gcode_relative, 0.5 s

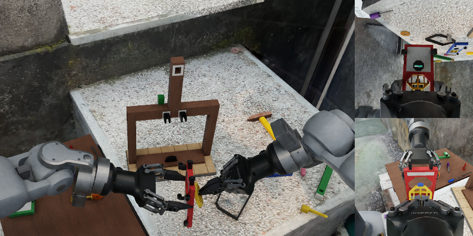R 480 -130 178, 0 80 -60, 100 0 0, 3. L 480 -100 175, 0 -95 -31, 100 0 0, 70. Camera 2 3 869, 71 -10 -69, -7 -100 7

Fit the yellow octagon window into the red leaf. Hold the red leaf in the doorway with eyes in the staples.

T1 G91 G1 X0.7 Y4.9 Z7.6 A0.0 B0.0 C0.0 S0.0
T2 G91 G1 X0.0 Y0.0 Z0.0 A0.0 B0.0 C0.0 S28.4
